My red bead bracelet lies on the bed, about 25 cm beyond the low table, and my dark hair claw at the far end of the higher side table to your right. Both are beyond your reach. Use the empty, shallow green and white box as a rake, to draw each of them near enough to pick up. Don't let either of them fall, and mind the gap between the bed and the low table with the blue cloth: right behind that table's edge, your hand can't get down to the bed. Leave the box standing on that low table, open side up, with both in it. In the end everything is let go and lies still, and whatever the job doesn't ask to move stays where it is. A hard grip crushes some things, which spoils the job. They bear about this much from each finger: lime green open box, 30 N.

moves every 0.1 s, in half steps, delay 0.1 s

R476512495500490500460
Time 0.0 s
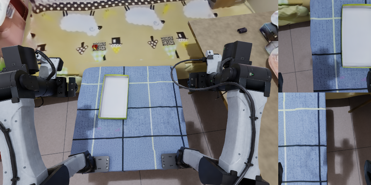C564 R562624325499588547600500502098 L426623318499588547600502500098

R455524492500478500460
R414542482502458500461
R386548476506444501479
R368554468507434503491
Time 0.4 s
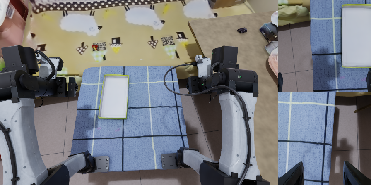C564 R551632323492589544598499520039 L426623318499588547600502500098

R364556467505432505500
R362560467503432505500
R362562467501432506500
R363562465501432504500
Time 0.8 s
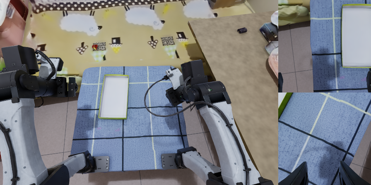C564 R528644319475589539584500554039 L426623318499588547600502500098

R365560465501430504500
R365564465499430504500
R365570465497430505500
R364572461497430503500
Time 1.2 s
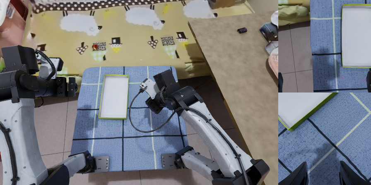C564 R509653315463588530562499578039 L426623318499588547600502500098

R366570458497428503500
R366570458498428502500
R368570460499428504500
R389556463497438505500
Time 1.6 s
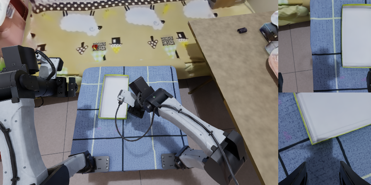C564 R487666311455588514529500596039 L426623318499588547600502500098

R407536469499448506500
R435502486502466510500
R456482495505480511500
R473476500503488512500
